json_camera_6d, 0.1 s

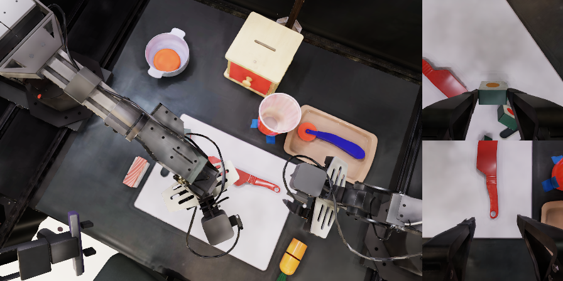R 175 106 602, -49 -1 87, 38 -90 20, 52. L -15 118 628, 8 38 92, -90 43 -9, 35. Camera 717, 0 -23 -97
{"right": {"position": [0.175, 0.106, 0.602], "rotation": [-0.785, -0.429, -0.446, 0.378, -0.903, 0.203], "gripper": 0.052}, "left": {"position": [-0.015, 0.118, 0.628], "rotation": [0.427, 0.822, -0.377, -0.900, 0.425, -0.093], "gripper": 0.035}}

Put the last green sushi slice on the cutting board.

{"right": {"position": [0.175, 0.106, 0.602], "rotation": [-0.785, -0.430, -0.447, 0.379, -0.903, 0.203], "gripper": 0.053}, "left": {"position": [-0.012, 0.144, 0.644], "rotation": [0.438, 0.819, -0.371, -0.895, 0.435, -0.096], "gripper": 0.025}}
